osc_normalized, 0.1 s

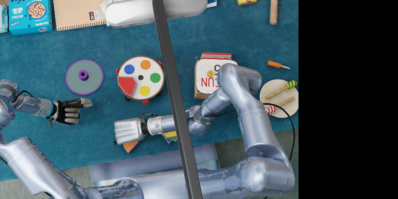R 209 83 22, -18 -1 -98, -4 100 -1, 63, tips -12 91 132, -22 140 148, -29 85 92, -45 83 82, -60 78 70. L 340 199 117, 25 -97 0, 2 0 -100, 25, tips -3 94 114, 16 115 143, 19 66 66, 34 65 59, 50 71 53. Camera -5 43 1221, 28 -4 -96, -15 -99 0

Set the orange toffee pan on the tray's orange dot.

[-0.003, -0.001, -0.002, 0.000, 0.000, 0.000, 0.06, 0.002, 0.011, -0.011, -0.002, -0.021, -0.001, 0.000, 0.000, 0.000, 0.000, 0.000, 0.000, 0.000, 0.000, 0.000, 0.000, 0.000, 0.000, 0.000, 0.000, 0.000, 0.34, 0.000, 0.000, 0.000, 0.000, 0.000, 0.000, 0.000, 0.000, 0.000, 0.000, 0.000, 0.000, 0.000, 0.000, 0.000]
